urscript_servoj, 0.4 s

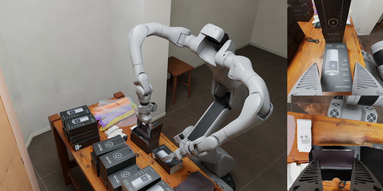R joints 64 -22 -153 -113 -12 13 32, 384 -137 99, 0 0 -100, -12 99 0, 105. L joints -48 66 149 -109 -43 -8 -24, 363 110 96, 2 -66 -75, -100 -4 0, 113. Base. Head 0 49. Camera 1180 1017 1353, -47 -68 -56, -83 56 0
servoj([1.1218, -0.3843, -2.6637, -1.9671, -0.2153, 0.2197, 0.5613]) # right
rq_move(33) # right
servoj([-0.8314, 1.1575, 2.6086, -1.8938, -0.7581, -0.1378, -0.4154]) # left
rq_move(14) # left
set_base([0.000, 0.000, 0.0000])
set_head([0.0000, 0.8580])

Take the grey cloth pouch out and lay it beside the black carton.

servoj([1.1707, -0.4042, -2.6634, -2.0300, -0.2031, 0.2144, 0.5769]) # right
rq_move(37) # right
rq_move(12) # left
set_base([0.000, 0.000, 0.0005])
set_head([0.0000, 0.8551])
